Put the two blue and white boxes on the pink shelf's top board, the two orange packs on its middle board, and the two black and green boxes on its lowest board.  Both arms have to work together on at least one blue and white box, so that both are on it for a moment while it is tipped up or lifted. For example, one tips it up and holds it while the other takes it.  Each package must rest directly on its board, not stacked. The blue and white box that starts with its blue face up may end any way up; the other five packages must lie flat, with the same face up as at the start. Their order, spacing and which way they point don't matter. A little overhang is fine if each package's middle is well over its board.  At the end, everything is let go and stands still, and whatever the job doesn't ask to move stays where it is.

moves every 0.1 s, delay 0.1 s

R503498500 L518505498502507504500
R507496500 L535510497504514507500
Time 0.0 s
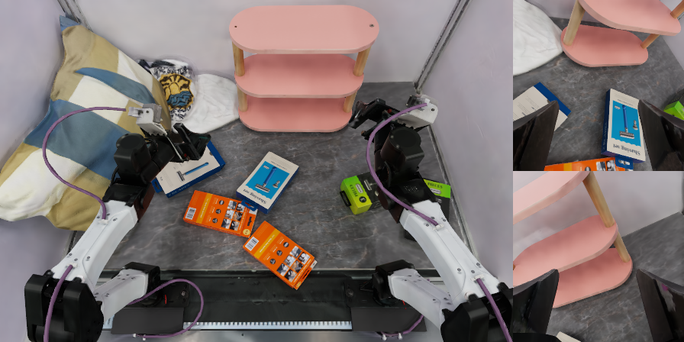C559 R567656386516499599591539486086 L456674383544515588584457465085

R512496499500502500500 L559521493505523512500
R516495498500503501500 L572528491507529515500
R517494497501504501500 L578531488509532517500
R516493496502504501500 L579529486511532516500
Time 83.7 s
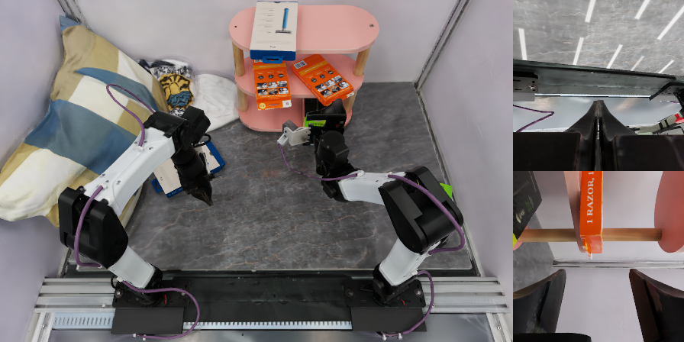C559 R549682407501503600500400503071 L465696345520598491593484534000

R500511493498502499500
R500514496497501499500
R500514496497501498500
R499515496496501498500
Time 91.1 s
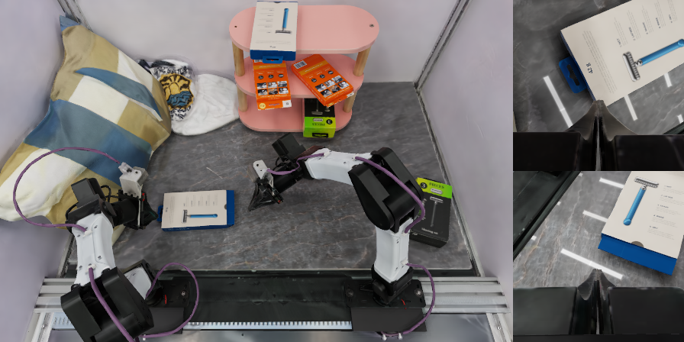C559 R488716348416533456454503589000 L424717346543569557589475462000

R494502506503500499500 L507503498502504498500
R495502505 L505503499502503498500
R497502503 L503502500
R499501501
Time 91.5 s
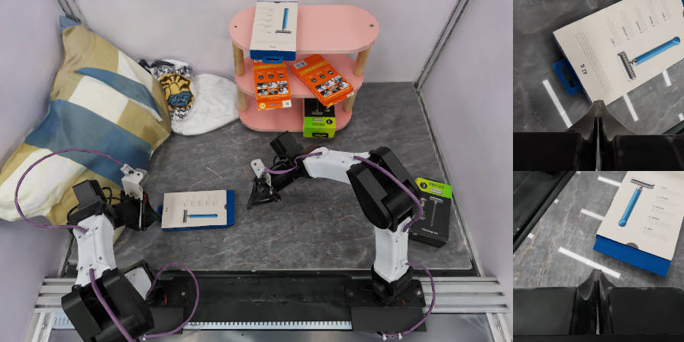C559 R487716349417534457454501589000 L426718345547568557588475459000

L499500502
L498499502
L498500502
hold
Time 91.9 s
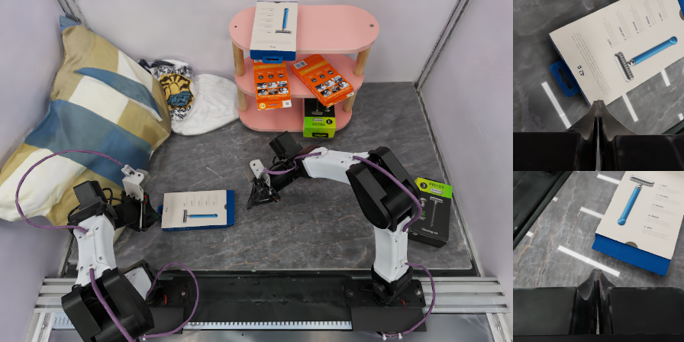C559 R487717350417535457454501589000 L427718345548567557587474458000

hold
hold
hold
hold
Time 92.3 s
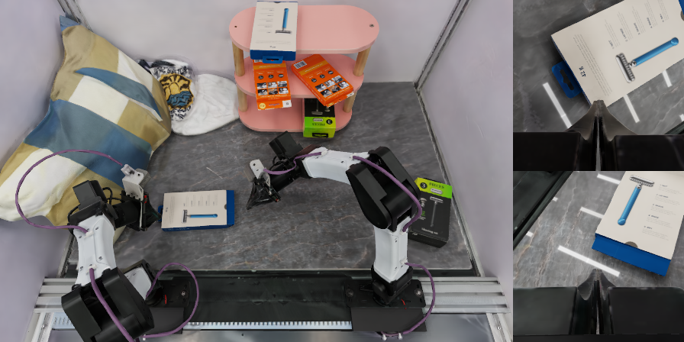C559 R487717350417535457454501589000 L426718345547567558587475458000

R493498500501503501500 L496500498500503501500
R486497500501506502500 L492500497500506501500
R482497495502507502500 L485500500501507502500
R482497489501508502500 L480496504502507502500
R486506492502506502500 L482506508504506503500
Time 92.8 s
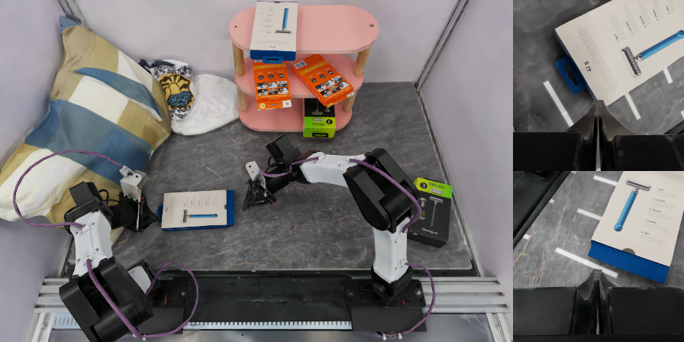C559 R483718348415535459457501590000 L423719345548568555586475456000

R490517497503504503500 L487518509505504503500
R495531501502504502500 L496530506504503502500
R500544501500503499500 L502538502503502501500
R496540497498503497500 L503527500501501500500
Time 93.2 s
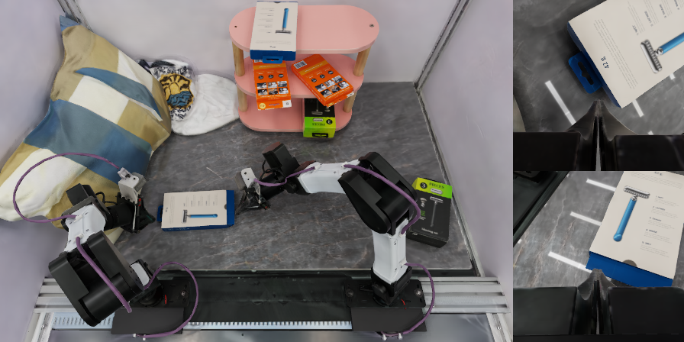C559 R479722347413533463459497591000 L420726346550568554585475454000

R491526496498502497500 L501512501502501500500
R485510496 L500501505
R483504497 L503499504
R485503501 L507499502501500500500
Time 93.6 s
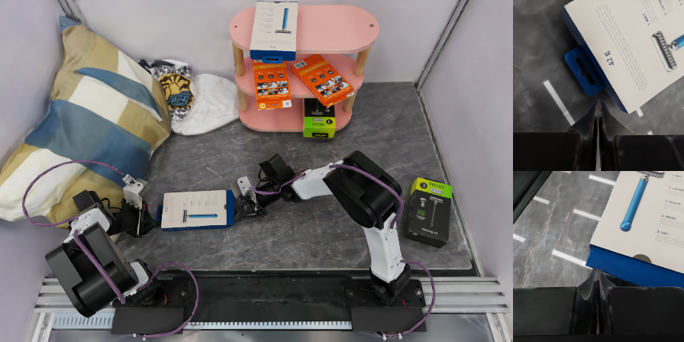C559 R477730345414535462460500591000 L421732345550568554585475453000

R486502503 L511499501
R486501505 L515498499
R485500505 L518497498499498499500
R485500504 L517499496498498499500
